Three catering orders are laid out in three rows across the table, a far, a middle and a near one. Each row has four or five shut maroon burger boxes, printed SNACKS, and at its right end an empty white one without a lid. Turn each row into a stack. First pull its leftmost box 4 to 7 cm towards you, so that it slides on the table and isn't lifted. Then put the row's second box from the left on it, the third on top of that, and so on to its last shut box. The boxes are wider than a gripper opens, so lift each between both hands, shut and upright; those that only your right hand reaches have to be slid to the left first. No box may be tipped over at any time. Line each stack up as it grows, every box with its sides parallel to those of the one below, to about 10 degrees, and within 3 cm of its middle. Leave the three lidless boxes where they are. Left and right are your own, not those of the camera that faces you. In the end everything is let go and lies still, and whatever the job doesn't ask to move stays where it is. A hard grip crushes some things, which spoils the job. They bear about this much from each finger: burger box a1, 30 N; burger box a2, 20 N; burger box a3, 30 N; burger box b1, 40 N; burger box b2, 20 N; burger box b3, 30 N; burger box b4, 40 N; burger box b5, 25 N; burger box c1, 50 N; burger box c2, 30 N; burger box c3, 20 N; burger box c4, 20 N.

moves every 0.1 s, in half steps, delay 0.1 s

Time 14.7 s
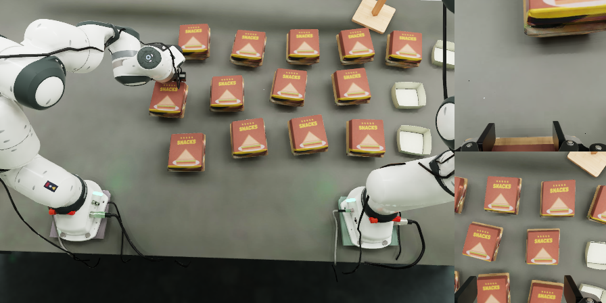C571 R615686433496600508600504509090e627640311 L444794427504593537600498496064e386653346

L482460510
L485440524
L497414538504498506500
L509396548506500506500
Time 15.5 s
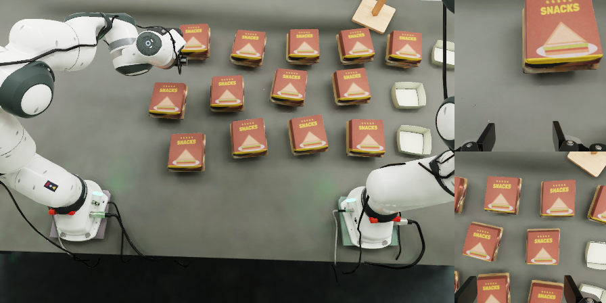C571 R615686433496600508600504509090e627640311 L448778436503590544600498497064e384649340

L549498551512498504500
L548504555512498504500
L546502559512498504500
L544502557512498506500
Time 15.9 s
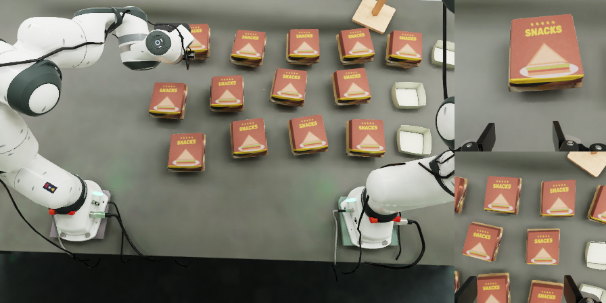C571 R615686433496600508600504509090e627640311 L455775442504587549600497497064e387651343

L537500551510498506500
L529500539508498506500
L523500533508498506500
L517500530506498506500
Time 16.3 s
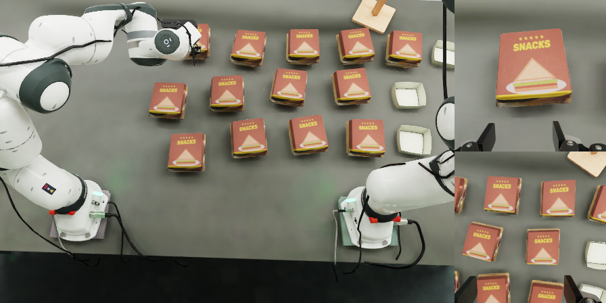C571 R615686433496600508600504509090e627640311 L460775447504585553600498496064e390654346

L515500528506498506500
L515500528506498506500
L517500528506498504500
L517500528506498504500
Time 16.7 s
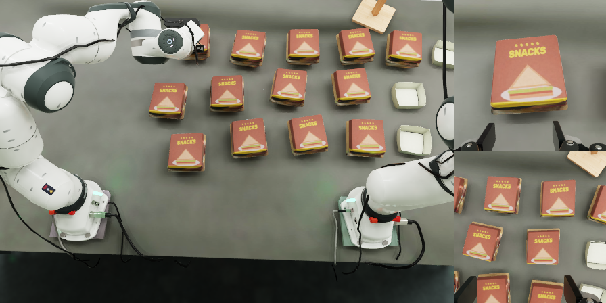C571 R615686433496600508600504509090e627640311 L462774449504584555600498496064e392655347

L515502524506498504500
L511502520504498506500
L506504516504498506500
L504502514502498506500
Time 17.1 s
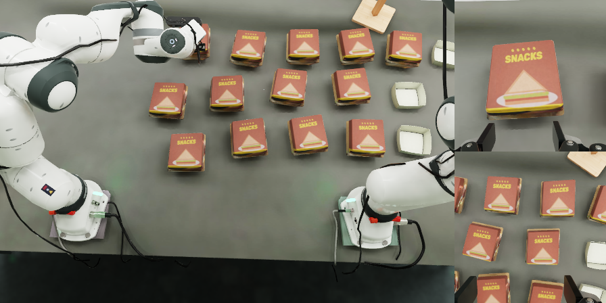C571 R615686433496600508600504509090e627640311 L464774451504583556600498496064e393656348

L502502512502498506500
L500502512502498506500
L502502510
L504504506
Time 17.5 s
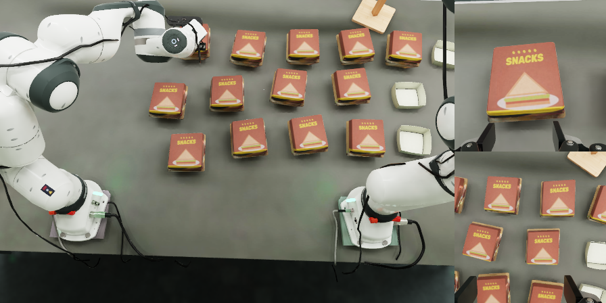C571 R615686433496600508600504509090e627640311 L464774452502582557600499497064e394656348

L502502504
hold
hold
hold
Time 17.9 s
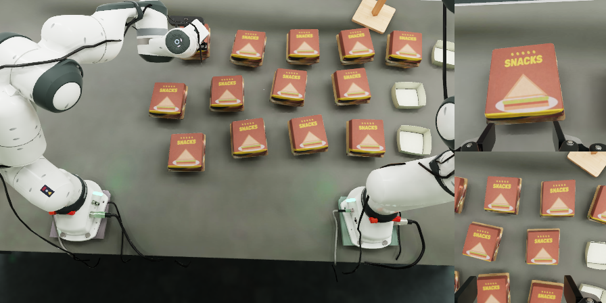C571 R615686433496600508600504509090e627640311 L465775453501582557600501497064e395657348

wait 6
R488516506502494500500 L498502516500498498500
R478530511504488500500 L499504534
R463554519508478498488 L500506564500496498500
R451570523510472498488 L500512586
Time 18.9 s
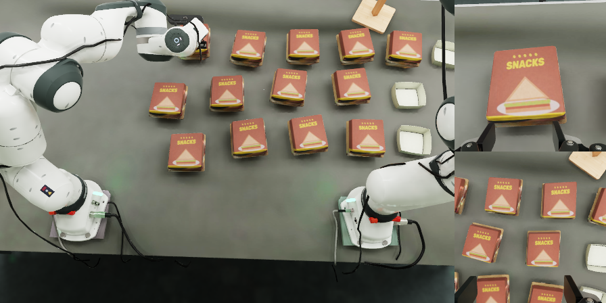C571 R614687435496600509599503511090e627640311 L464774455501582558600500498064e395658349

R445580524510468498489 L503518602498498502500
R460560513508476498500 L506522582
R462558513508476498492 L510522582500498502500
R460558517510474498492 L514522584
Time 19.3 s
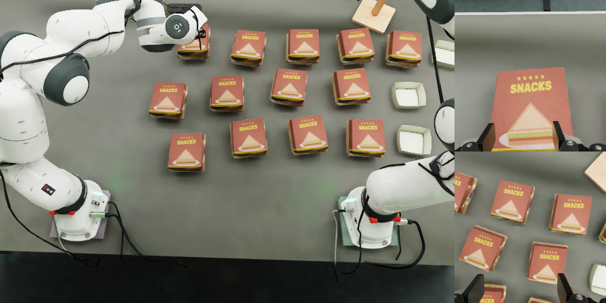C571 R606698438495599513597502524078e626640311 L463775467500582557600500501064e396663355

R455568521510470498492 L513518594500498500500
R460556515508474498500 L512516578
R458560517508474498494 L510518584498498500500
R457564523510472498494 L508518588
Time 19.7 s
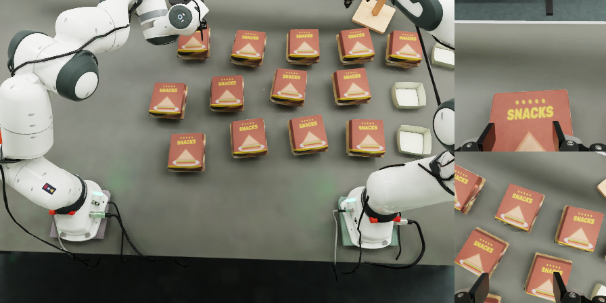C571 R600707441494598516593500536070e625640312 L463776478498582558600500503064e398669361

R451570525510468498494 L511518598498498500500
R461558519508474498500 L510516582
R459560521508474498500 L510526578
R457562523508474498500 L512536572500498500500
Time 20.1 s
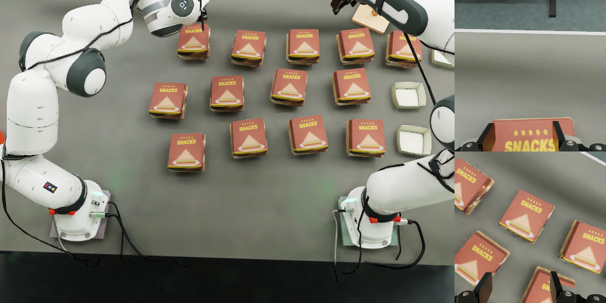C571 R593716445492598520588497548064e624640314 L463777489497582557600500505064e399677367

R451570525510470498500 L512540576
R459558519508476498500 L512534562
R457562519508476498500 L511544548
R455562521508474498500 L509552532
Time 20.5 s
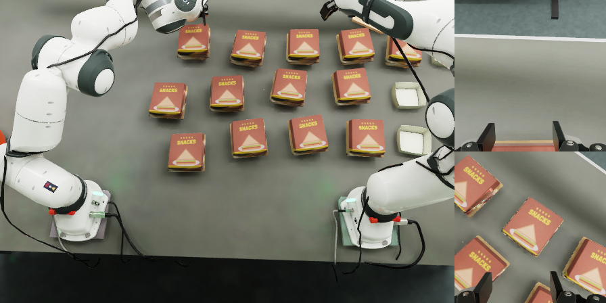C571 R586725448491597523581494558064e623641318 L463781498496582557600500506064e401686371

R449570523510472498500 L507560522
R459556519508478498500 L504548516
R457560519508478498500 L504536506
R455562521508476498500 L504524494
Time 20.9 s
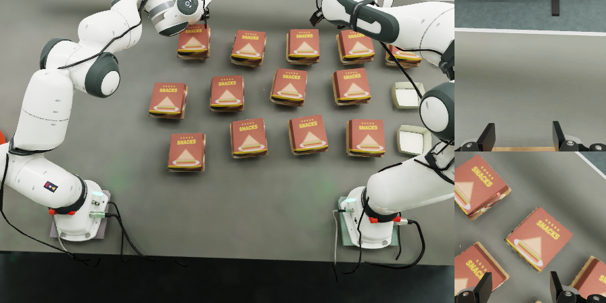C571 R580735451488596526574491566064e621643322 L464789499496582557600501507064e402692374

R451570521510472498500 L506518486
R460558517508478498500 L504514484
R458562517508478496500 L501512474502502498500
R455564519508476496500 L499506464502504500500
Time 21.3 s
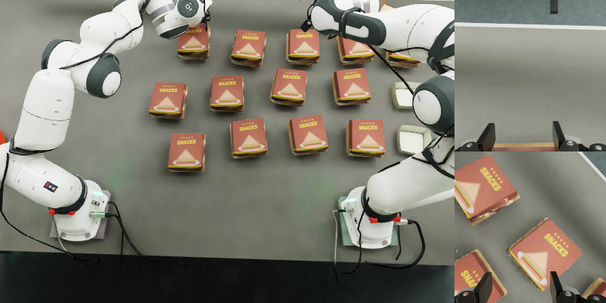C571 R573744453486595528567488574064e620645328 L465792498497583556600500505064e402693374

R449570523510474496500 L497502454
R461556519508478496500 L493500454
R459560521508478496500 L493500448502504502500
R457562523508476496500 L491498446
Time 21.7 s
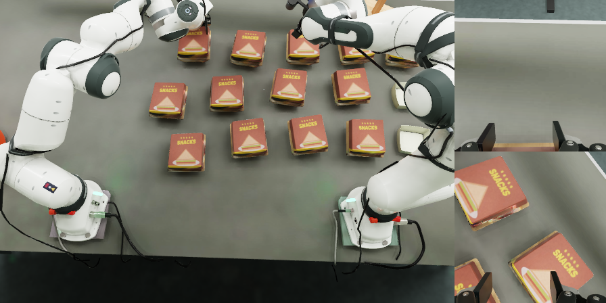C571 R566753455483594530559485580064e617648334 L466792495498583556600499504064e402690373

R449568527510474496500 L490498442502506502500
R457554525508478496500 L489500448
R453558529508478498500 L489498448
R451560533510476498500 L489498448502504500500
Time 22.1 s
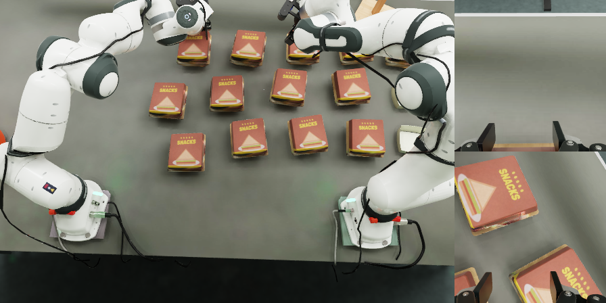C571 R560763457481593531550482585064e615651340 L466792489499582557600500501064e403686370

R445566536512472496500 L489498446
R455554531508478496500 L489498454
R449558531508478498500 L489498460500502502500
R445560536510476498500 L489498466
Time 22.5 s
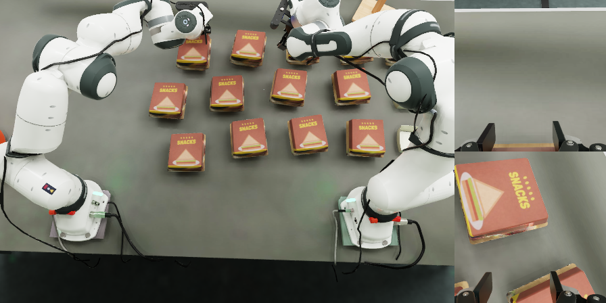C571 R554772459479592533541478589064e613656347 L466792485500582557600499500064e403683368

R447560535510476498500 L489498472
R455550529508480498500 L490490486
R465538527506484498500 L490484496
R477520523506488498500 L490466504502502500476
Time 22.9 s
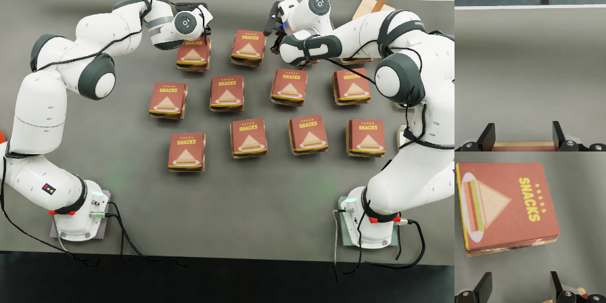C571 R547781462476591533532475591064e610662353 L466792483500583556600500500064e403681367

R484506518504492498500 L490454510502502500476
R488498514504494500500 L490446512502502502477
R490494510504494500500 L492450510500502502494
R492496508504494500500 L494460504
